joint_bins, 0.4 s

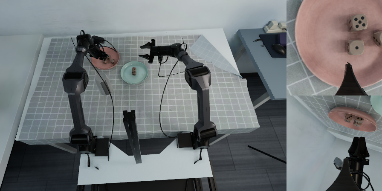R joints 11 132 -102 84 54 48, 514 -8 143, 30 89 -34, -92 18 -35, 49. L joints 0 133 -121 -9 68 23, 529 258 83, 23 -13 -96, -40 -92 2, 45. Camera -196 -7 937, 46 0 -89, -4 -100 -2

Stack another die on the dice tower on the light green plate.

128 128 128 128 128 128 128 126 136 120 130 126 126 118
